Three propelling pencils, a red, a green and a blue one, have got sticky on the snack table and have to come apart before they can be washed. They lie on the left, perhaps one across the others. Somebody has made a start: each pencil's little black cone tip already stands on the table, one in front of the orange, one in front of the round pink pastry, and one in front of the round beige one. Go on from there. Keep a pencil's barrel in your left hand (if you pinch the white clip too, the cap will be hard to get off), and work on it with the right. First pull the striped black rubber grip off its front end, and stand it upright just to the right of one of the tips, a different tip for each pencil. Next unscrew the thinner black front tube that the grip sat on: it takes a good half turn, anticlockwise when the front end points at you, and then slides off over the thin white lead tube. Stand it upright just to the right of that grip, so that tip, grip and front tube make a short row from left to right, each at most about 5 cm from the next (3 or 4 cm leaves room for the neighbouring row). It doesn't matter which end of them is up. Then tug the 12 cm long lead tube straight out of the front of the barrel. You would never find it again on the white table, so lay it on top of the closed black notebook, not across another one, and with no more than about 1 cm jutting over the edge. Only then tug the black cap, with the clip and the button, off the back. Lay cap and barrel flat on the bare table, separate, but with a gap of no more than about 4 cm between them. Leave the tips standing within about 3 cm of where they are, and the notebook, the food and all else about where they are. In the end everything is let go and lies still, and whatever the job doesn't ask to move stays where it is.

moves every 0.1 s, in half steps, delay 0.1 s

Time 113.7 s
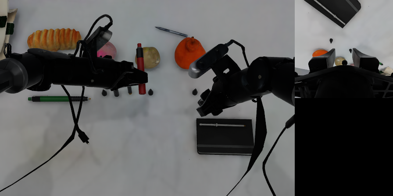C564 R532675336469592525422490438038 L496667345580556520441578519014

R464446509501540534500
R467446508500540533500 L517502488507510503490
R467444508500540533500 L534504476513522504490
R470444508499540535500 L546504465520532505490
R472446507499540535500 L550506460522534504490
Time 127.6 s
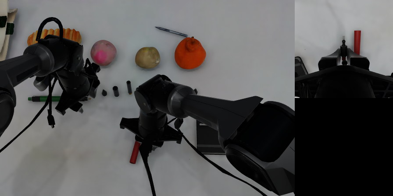C564 R499705318494599486404498526014 L456699346501600500449501414044

R503530493 L434496526497450501500
R504526491 L433496523498450499500
R504522491 L432496521498450499500
R503518490499498497514 L433496519497450501500
R503516490497498496514 L434496517497450501500
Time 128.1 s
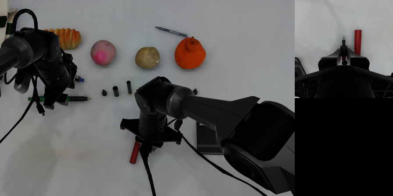C564 R499707318494599486404498527014 L444699351501600501481501402044

R503492490497498496511 L455496509497466501500
R504468491 L474496503497482501500
R493452497509502509514 L488496501497494501500
R480442504520504519514 L494496499
R474452507529506527507 L494496499
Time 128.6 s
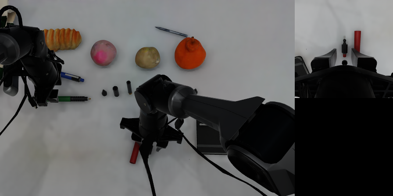C564 R499702318493599488404496526036 L437699353500600500498500400044

R470464512533506532500 L494496499
R474470512533508532500 L496498500
R479470512533508532500
R483466512536508531500
R489464514538508532500
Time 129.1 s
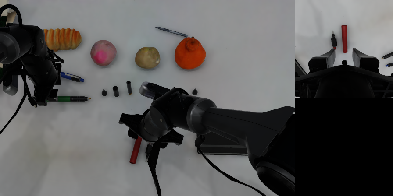C564 R495695320473596511408471527039 L437698353500600499499499400044

R495458515539508530500
R499454515539508530500
R507448512539510530500
R514444511540510528500
R522440510541510526500
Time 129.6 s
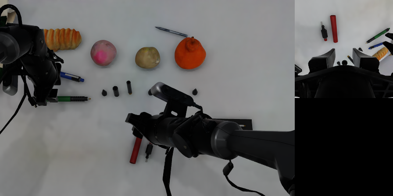C564 R496687323457583536418447521039 L437699353500600499499499400044

R529436509541510525500
R536432509543510525500
R540428504544508524500
R527448504530506517500
R526452501526506515500
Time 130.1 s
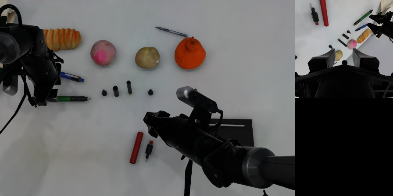C564 R503674324448562559429430510039 L437699353500600499499499400044

R527458500523506511500
R530460497523506511500
R528462498522504510500
R516474499515502505500
R512478497513502504500
